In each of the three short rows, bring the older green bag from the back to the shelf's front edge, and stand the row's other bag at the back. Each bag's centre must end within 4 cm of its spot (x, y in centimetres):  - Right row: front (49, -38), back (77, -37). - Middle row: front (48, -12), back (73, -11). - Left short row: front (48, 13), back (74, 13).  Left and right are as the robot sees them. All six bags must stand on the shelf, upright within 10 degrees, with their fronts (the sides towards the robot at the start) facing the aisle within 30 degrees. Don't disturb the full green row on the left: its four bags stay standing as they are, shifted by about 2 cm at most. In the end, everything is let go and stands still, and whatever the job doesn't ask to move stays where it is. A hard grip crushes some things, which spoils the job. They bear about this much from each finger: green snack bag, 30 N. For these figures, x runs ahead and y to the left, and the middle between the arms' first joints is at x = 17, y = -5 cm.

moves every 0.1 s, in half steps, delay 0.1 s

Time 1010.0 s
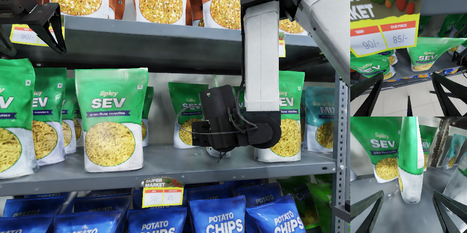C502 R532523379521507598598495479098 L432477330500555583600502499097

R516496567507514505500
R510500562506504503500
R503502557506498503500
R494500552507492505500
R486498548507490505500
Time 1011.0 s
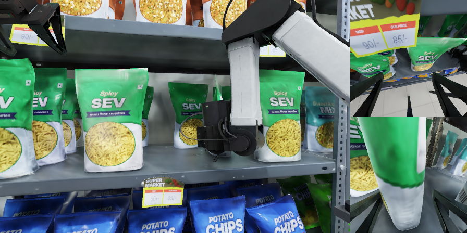C502 R540527394533505594594495468098 L432477330500555583600502499097

R482486509505492505500
R484488510505494505500
R489490506504496503500
R493494503
hold
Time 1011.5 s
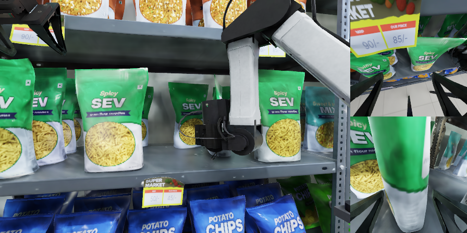C502 R538525395530504595595497470098 L432477330500555583600502499097

hold
R500502500500500500495
R500502500500500500495
R500502500500500500490
R500502500500500500490
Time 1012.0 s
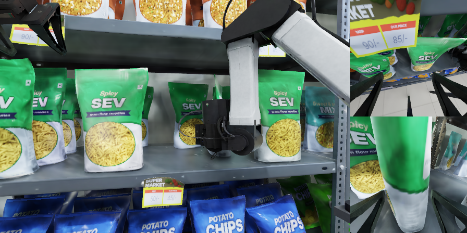C502 R538525395529503596596498471090 L432477330500555583600502499097

R500502500500500500490
R502502500500500500490
R500500500500500500490
R500500498500500500490
R500500498500500500490
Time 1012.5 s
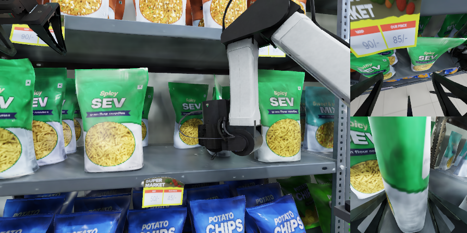C502 R538525396529503596596498471075 L432477330500555583600502499097

R500500498500500500490
R500500498500500500490
R500500498500500500490
R500500498500500500495
R500500498500500500495
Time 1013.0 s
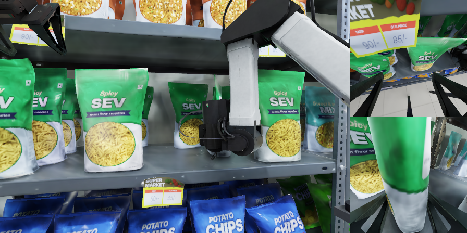C502 R538525396529503596596498471070 L432477330500555583600502499097

R500500498500500500495
R500500500500500500505
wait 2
R500500500500500500525
R500500500500500500525
R502500500500500500514
